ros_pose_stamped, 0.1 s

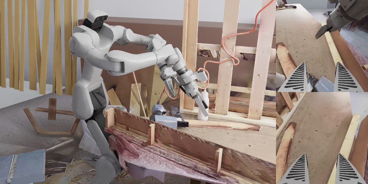R 524 25 211, 52 16 -84, 32 -95 1, 98. L 335 112 244, 65 -28 -70, -35 -94 5, 96. Base. Camera 983 -1493 877, -47 81 -34, 87 50 0
right_pose: {position: {x: 0.5239, y: 0.0247, z: 0.2112}, orientation: {x: -0.947, y: -0.156, z: -0.279, w: 0.041}}
right_gripper: {position: 0.0980}
left_pose: {position: {x: 0.3350, y: 0.1118, z: 0.2441}, orientation: {x: 0.910, y: -0.153, z: 0.375, w: 0.092}}
left_gripper: {position: 0.0958}
base: {forward: 0.0000, left: 0.0000, turn_left: 0.000}

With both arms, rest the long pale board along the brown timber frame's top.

right_pose: {position: {x: 0.5360, y: 0.0140, z: 0.2160}, orientation: {x: -0.948, y: -0.124, z: -0.292, w: 0.035}}
right_gripper: {position: 0.0988}
left_pose: {position: {x: 0.3373, y: 0.0929, z: 0.2377}, orientation: {x: 0.913, y: -0.163, z: 0.361, w: 0.093}}
left_gripper: {position: 0.0970}
